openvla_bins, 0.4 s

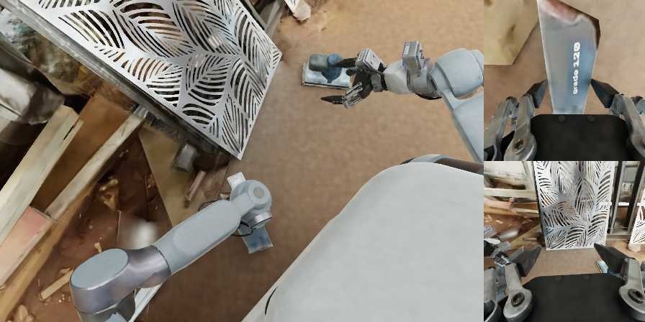R 218 -202 926, -76 -8 65, 36 -88 30, 101. L 18 184 1112, -1 31 95, 90 -42 14, 80. Camera 1186, 0 -32 -95

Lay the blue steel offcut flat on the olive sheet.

128 128 128 128 128 128 255 144 134 151 128 129 128 98
